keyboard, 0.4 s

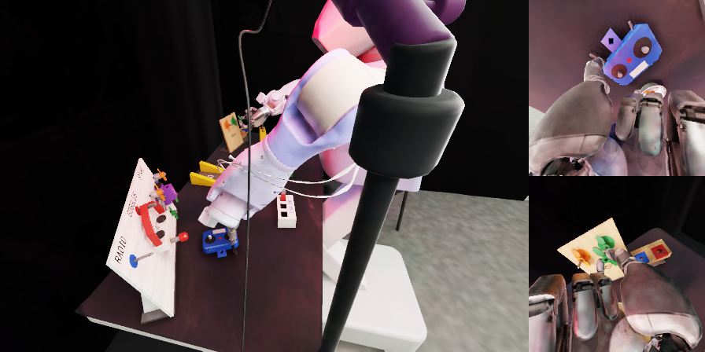R -125 439 1208, -93 12 36, 31 -31 90, 13, tips -47 -78 196, -45 -99 196, -28 -75 101, -8 -76 93, 11 -84 84. L -121 540 508, -33 94 -8, -25 -1 97, 90, tips -61 45 196, -62 152 196, -28 79 96, -7 80 91, 13 87 82. Camera 597, 0 55 83, 100 0 0

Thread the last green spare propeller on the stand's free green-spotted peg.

R> a4 f2 w2 x5 L> z2
